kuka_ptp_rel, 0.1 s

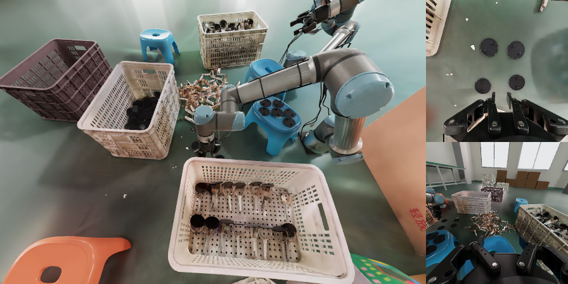R joints 130 -162 135 -111 -128 -155, 150 -224 423, 85 -11 -52, -9 -99 6, 87. L joints 84 -58 85 -114 -84 -109, 676 396 95, -3 11 -99, -97 -22 1, 32. Camera 679 757 837, -4 -52 -85, -100 7 0

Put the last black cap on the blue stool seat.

L: PTP_REL {A1 0.23, A2 0.98, A3 -1.20, A4 0.21, A5 0.09, A6 -0.33}
L: GRIP(31.5)
